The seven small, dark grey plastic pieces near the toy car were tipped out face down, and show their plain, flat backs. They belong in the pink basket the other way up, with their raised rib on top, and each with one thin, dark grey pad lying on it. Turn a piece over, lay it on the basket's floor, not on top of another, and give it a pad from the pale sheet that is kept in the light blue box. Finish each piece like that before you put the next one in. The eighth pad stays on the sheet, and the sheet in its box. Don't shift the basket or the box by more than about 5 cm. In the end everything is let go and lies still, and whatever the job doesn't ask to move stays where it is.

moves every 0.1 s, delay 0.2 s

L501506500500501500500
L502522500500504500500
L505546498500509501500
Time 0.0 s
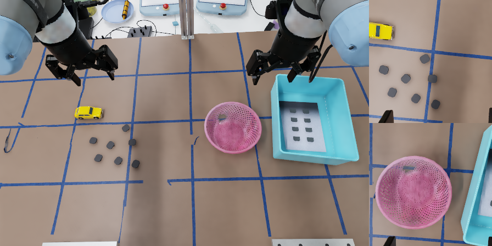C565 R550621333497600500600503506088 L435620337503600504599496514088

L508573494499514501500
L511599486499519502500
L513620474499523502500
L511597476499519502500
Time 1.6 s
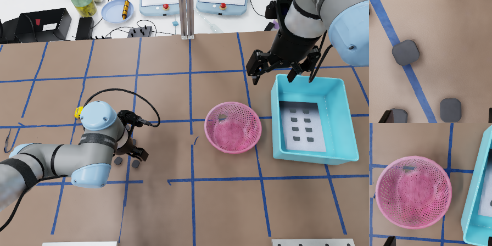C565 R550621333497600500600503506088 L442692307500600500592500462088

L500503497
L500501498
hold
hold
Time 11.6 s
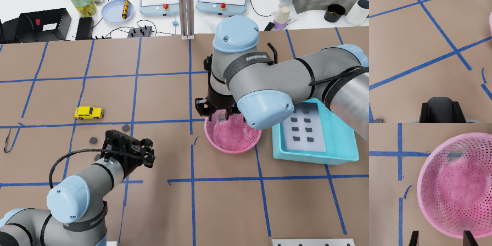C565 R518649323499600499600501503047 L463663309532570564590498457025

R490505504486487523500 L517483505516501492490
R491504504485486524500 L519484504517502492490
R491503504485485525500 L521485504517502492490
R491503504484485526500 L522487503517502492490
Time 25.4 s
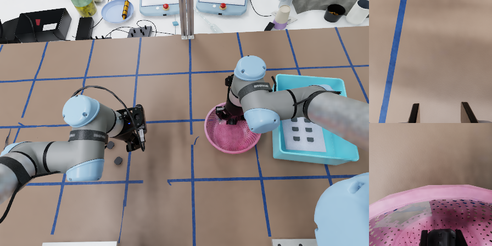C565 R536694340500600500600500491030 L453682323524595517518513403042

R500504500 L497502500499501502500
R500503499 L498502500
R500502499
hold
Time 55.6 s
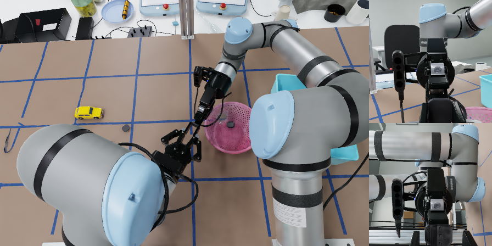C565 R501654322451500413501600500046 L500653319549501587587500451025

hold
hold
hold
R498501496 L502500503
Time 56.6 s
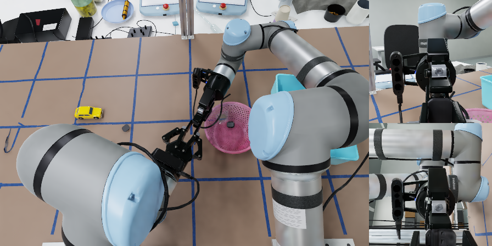C565 R500654320452500412500600499041 L501653321549501587587500451025

R499499500500501500471
R499499500500501500471
R499499500500501500471
hold
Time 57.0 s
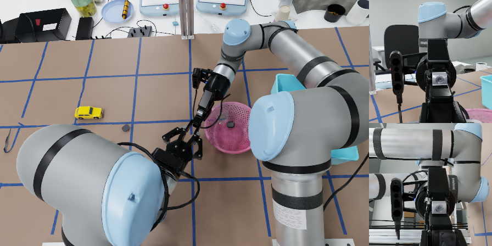C565 R500654320452500412500600500030 L501653321549501587587500451025

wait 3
L501500500500500500517
L501500500500500500517
L501500500500500500517
L501500500500500500517
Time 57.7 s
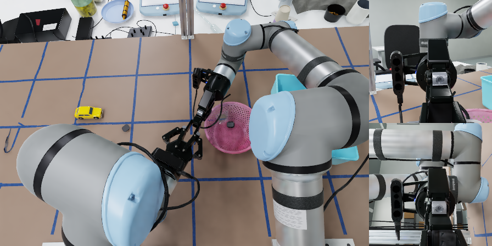C565 R500654320451500413500600500030 L501653321549501587587500451025

L500500500501500500513
hold
hold
hold
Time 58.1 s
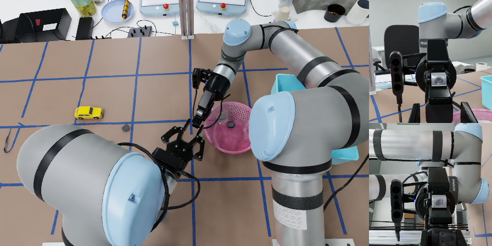C565 R500654320451500413500600500030 L501653321549500587587500451042

hold
hold
hold
hold
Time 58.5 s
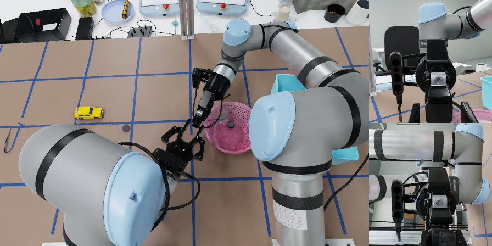C565 R500654320451500413500600500030 L501653321549500587587500451042

R504501505 L497500495
R507502509 L494500490
R512504511 L489502488
R515508512501499499490 L485504488
R518511510504499498490 L482506492498500501500
R519513508507499496490 L480507495497500502500
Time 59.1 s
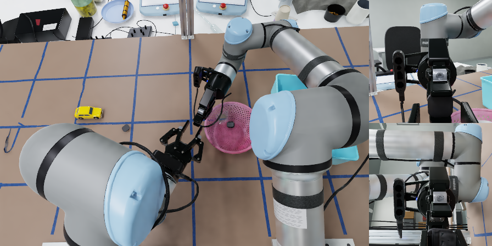C565 R501654321451500413500600500030 L500654320549500587587501451042

R520516505511500494490 L479509499496501503500
R520516503514500492490 L478509501495501504500
R520516502517500491490 L479509503493502505500
R520516501518500490490 L479509505492502506500
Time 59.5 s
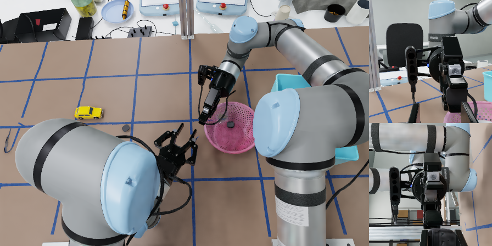C565 R506657323452506413503600505030 L495655319549502587587501451042

R520516501520500489490 L479510506491503507500
R521517501520500489490 L479510507490503508500
R521517501521500489490 L480510507489503509500
R521517501521500489490 L480510507488503510500
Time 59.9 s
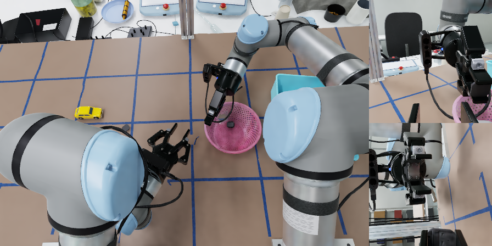C565 R510660323453523415511597520030 L490658320550510586586502450042

R521517501521500489490 L480511507488503510500
R521517501521500488490 L480511507488504510500
R520516501521500488490 L479511506488504510500
R520516502521500488490 L479511506488504510500
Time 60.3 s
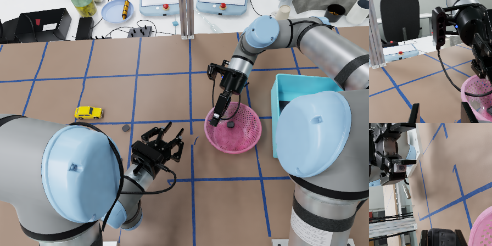C565 R515664323456541420520591536030 L485660322550522583585504447042

R520516502521500488490 L479510506488504510500
R521516502521500489490 L480510506488503510500
R521516502521500489490 L480510506488503510500
R521516502521500489490 L480510507488503510500
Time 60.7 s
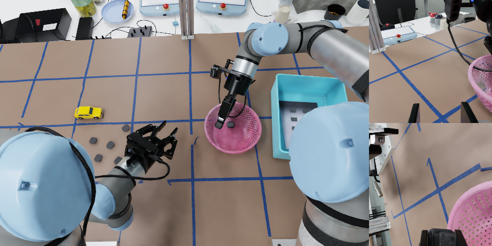C565 R520668323461559429528581551030 L480663324551534579583506444042

R521516502521501489490 L480511507488503510500
R521516502521501488490 L479511506487504510500
R521516502521501488490 L479511506487504510500
R521516502521500488490 L479510507488504510500
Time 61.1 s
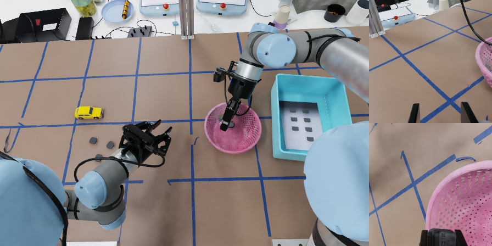C565 R525672324467574441535568565030 L475666326549547574581508442042

R520516502521500488490 L479509507488504510500
R520516501521500489490 L480509507488503510500
R520516501521500489490 L480509507488503510500
R520515502521500489490 L479510507488503510500
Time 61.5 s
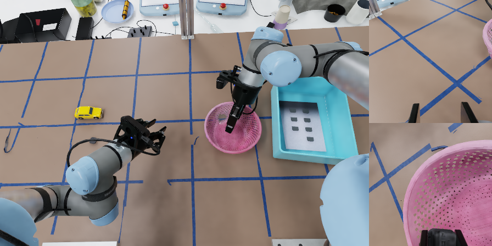C565 R530676324475586455542552575030 L470669328547558567578508438042

R520515502521500488490 L479510507488503510500
R520515502521500488490 L479510507488503510500
R519516502521500488490 L479509507488504510500
R518517502520500489490 L479509507488504510500
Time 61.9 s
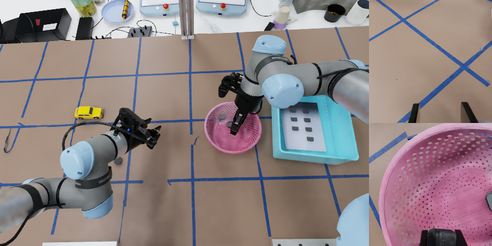C565 R535680324484594471546534582030 L465671329543568559576509436042

R513513501516500492490 L484506505491503508500
R511513501514500493490 L485506505492502507500
R509513501512500494490 L486506504492502507500
R508513501510500494490 L487505504493502506500
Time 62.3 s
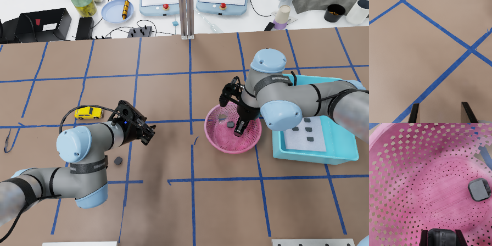C565 R539684325492599486548516586030 L460674331538577551573508433042

R507513501508500495490 L487505504493502506500
R506513500507500496490 L488505504493502506500
R505513500506500497490 L488505504493502506500
R504512500505500497490 L489504504494502505500
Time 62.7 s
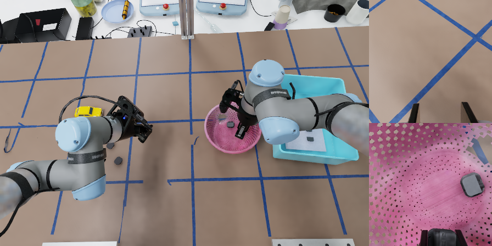C565 R542687325497600495548506587030 L457675332535582546572508431042

R503512500503500498490 L490504503494502505500
R502511500 L491503503495501504500
R501511500 L492503503496501504500
R500510500 L493502503496501504500
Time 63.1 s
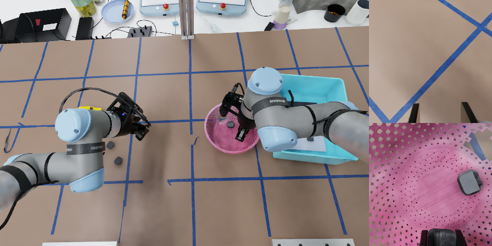C565 R543689325499600499549501587030 L455677333532586541570507429042

R500509500 L493502502496501504500
R500508500 L494503502496501503500
R500507500 L496502501497501502500
R500507500 L496502501497501502500
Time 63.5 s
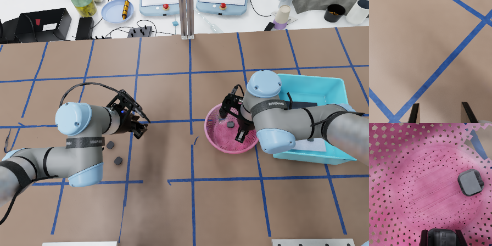C565 R543691325500600500549500587030 L453677334529588538570507429042

R500506500 L496502501498501502500
R500506499 L496502501498501502500
R500506499 L496502501
R500506499 L496502501498500502500
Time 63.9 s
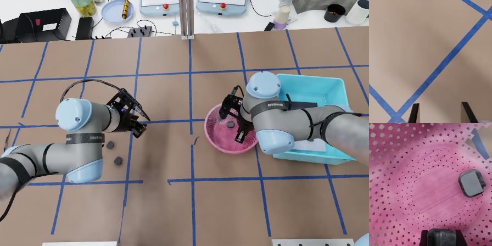C565 R543693325500600500549500587030 L452678334528589535569507428042

R500506500 L497502501
R500506500 L497501501497500502500
R500506500 L497501501497501502500
R500506500 L497501501497501502500
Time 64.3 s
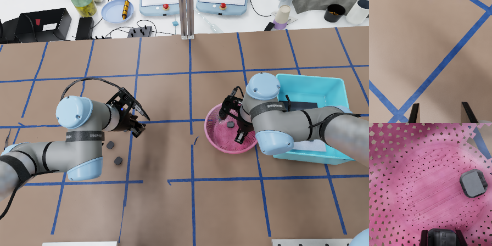C565 R543694325500600500549500587030 L450678335526590534568507427042

R500506500 L497502501498501502500
R500505500 L497502501
R500505500 L497502501498501501500
R500504500 L498501500
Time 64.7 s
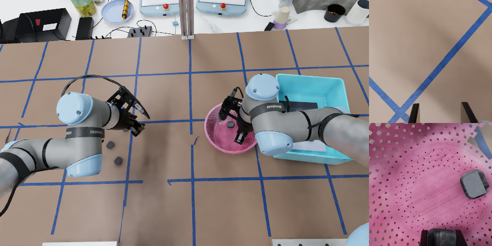C565 R543695325500600500549500587030 L450679335525591532568507427042

R500503500
R500502500
R500502500
hold
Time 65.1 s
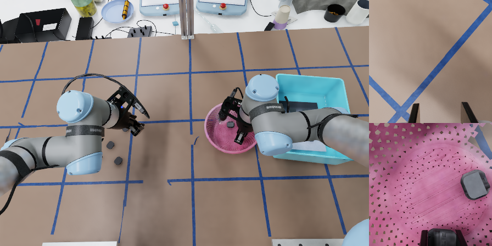C565 R543695325500600500549500587030 L449679335525592530567506426042

hold
hold
hold
hold
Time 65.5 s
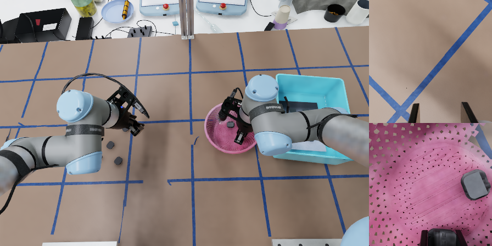C565 R543696325500600500549500587030 L449679335525592530567506426042

hold
R500500499 L495502502498500503500
R500501499 L490505504495501505500
R500502499 L486508505492502508500
R500503499 L483511506490503509500
R500503499 L482513506488503510500
R500504499 L481514506488503510500
R500504499 L481515505488503510500
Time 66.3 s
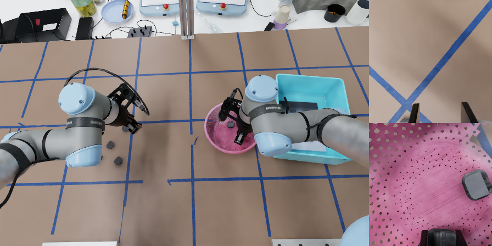C565 R543696325500600500549500587030 L446680336520595525566506425042

R500504500 L482515505488503510500
R500504500 L483515504489503509500
R500504500 L484514504489503509500
R500504500 L486514503491503507500
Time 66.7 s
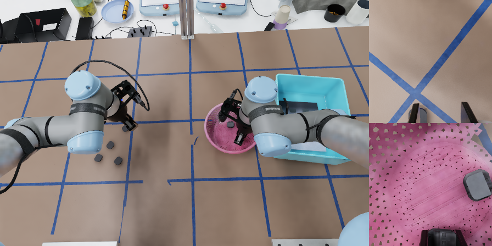C565 R543697325500600500549500587030 L441684338512598515564504423042

R500504500 L487513503492503507500
R500504500 L488513503493502505500
R500504499 L489512502494502505500
R500503499500500500514 L490512502495501504500
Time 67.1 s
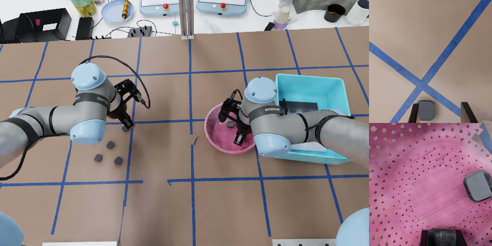C565 R543698325500600500549500587030 L438687339506600507562502422042

R500502499500500500505 L491511502496501503500
R500502500500500500505 L492510502497501502500
R500501500500500500505 L493510502497501502500
R500495500 L493509502
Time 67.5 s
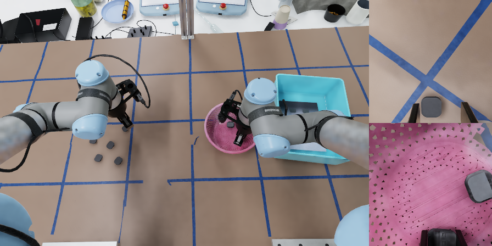C565 R543699325500600500549500587030 L435689339502600503561501421042

R501489500500500500495 L494509501
R501483500 L494508501
R502478501 L495508501
R504476502 L495507501
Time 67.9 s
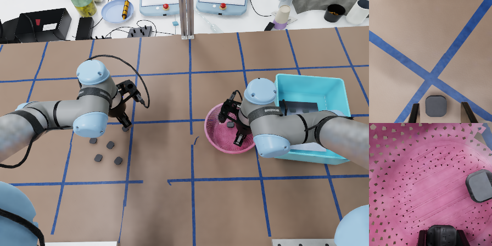C565 R543698325500600500549500587034 L433691340501600501560500420042

R505475502501501500500 L495507501
R507475502501503500500 L496507501
R508475502500505500500 L496507500499500501500
R510476502500508500500 L497507500
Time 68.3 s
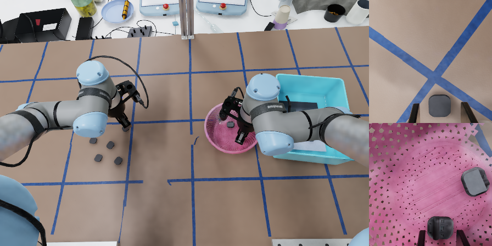C565 R543693325500600500549500587034 L432692340501600501560500420042

R511476503500511500500 L497506500
R512477503500513500500 L497505500
R512477503500515500500 L497504501
R513477503500516500500 L497504501
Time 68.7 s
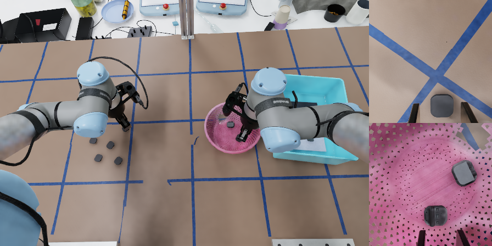C565 R546688325500600500554500584034 L431694340500600500560500420042

R513477503501517500500 L497504501
R513477503501517500500 L497504501
R513477503501517500500 L498504501
R512477503500517500500 L498505500
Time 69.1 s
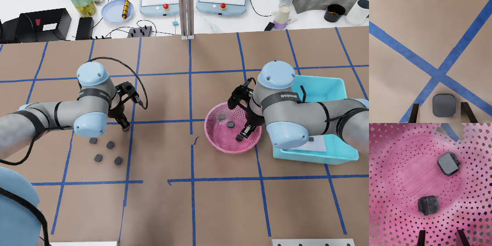C565 R548683325500600499564500577034 L431695341500600500560500420042

R512477503500517500500 L498505500
R512477503500517500500 L498505500
R512477503500518500500 L497505500
R513477503500518500500 L497505499
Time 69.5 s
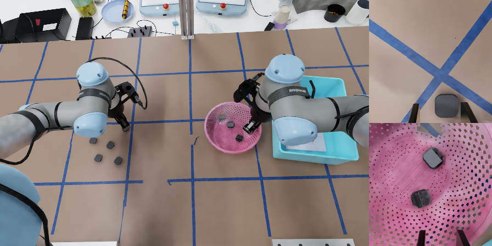C565 R551678326500600500574500567034 L430695341500600500560500420042

R513477503500518500500 L497505499
R513477503501517500500 L498505499
R513477502501517500500 L498505499
R513477502501517500500 L498505499
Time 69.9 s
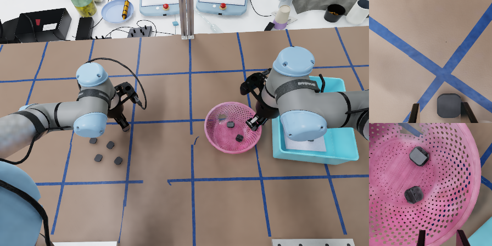C565 R554673326500600499583500555034 L430696341500600500560500420042

R513477502500517500500 L499504499
R512477503500518501500 L499503499
R512477503500518501500 L500503499
R512477503500518500500 L500502499
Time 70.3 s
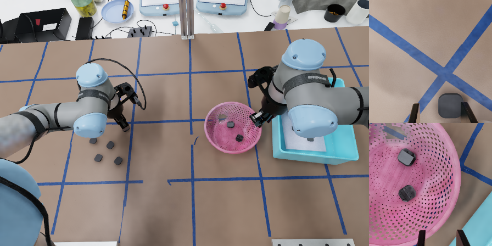C565 R557668327500600500590500543034 L429696341500600500560500420042

R512477503500517500500 L500502499
R513477502501517500500
R513477502501517500500
R513477502501517500500
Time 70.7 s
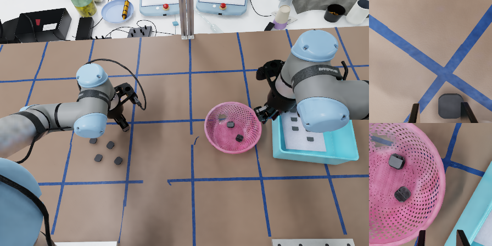C565 R560663327500600499596500529034 L429697341500600500560500420042

R512478502500517500500
R510482502500514500500
R509483502500513500500
R509484502500512500500
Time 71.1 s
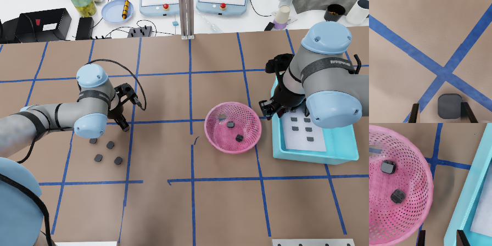C565 R563658328500600500599500516034 L429697341500600500560500420042

R508485502500511500500
R508485502500510500500
R508485501501510500500
R507486501501509500500
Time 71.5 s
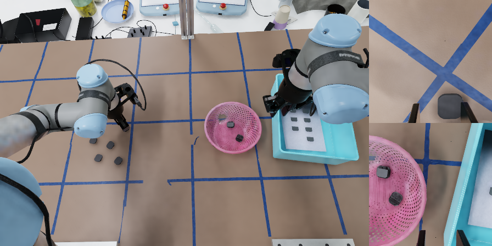C565 R565655328500600499600500505034 L429697341500600500560500420042

R507487501501508500500
R506488501500507500500
R506489501500505500500
R505490501500504500500
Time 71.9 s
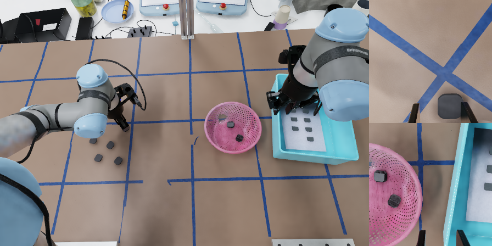C565 R567652328500600500600500498034 L429697341500600500560500420042

R505490501500504500500
R504491501500503500500
R504492501500503500500
R504493501
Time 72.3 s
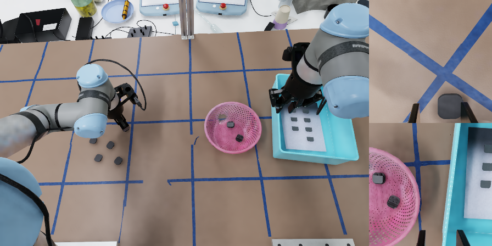C565 R568650328500600499600500494034 L429697341500600500560500420042

R503493501
R503493501
R503494501
R503494501501501500500
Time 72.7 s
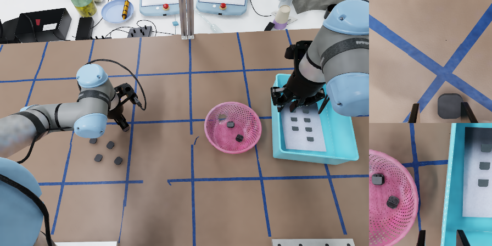C565 R568649328500600499600500492034 L429697341500600500560500420042

R503494501
R503494501
R503494500
R503494500
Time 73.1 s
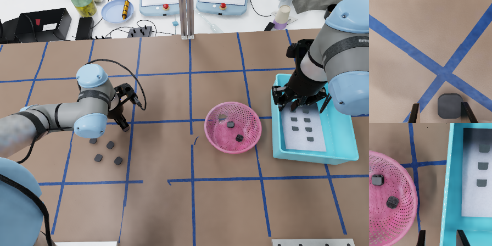C565 R569648329500600500600500492034 L429697341500600500560500420042

R503494500500501501500
R503494501
R503494501
R502494501
